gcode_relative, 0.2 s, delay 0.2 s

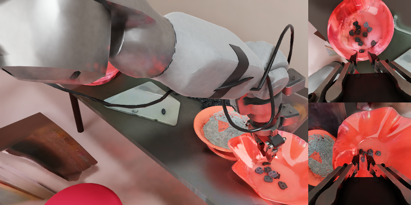R 717 -399 47, 33 -6 -94, -17 -99 0, 18. L 494 191 57, 15 27 -95, 88 -47 0, 31. Camera 234 -652 573, 42 68 -61, 85 -53 0

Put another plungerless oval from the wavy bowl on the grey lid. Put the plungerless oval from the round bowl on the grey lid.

T1 G91 G1 X4.7 Y-1.4 Z-9.2 A0.2 B-0.1 C-3.4 S17.4
T2 G91 G1 X0.5 Y3.7 Z-15.5 A0.0 B0.0 C0.0 S31.7
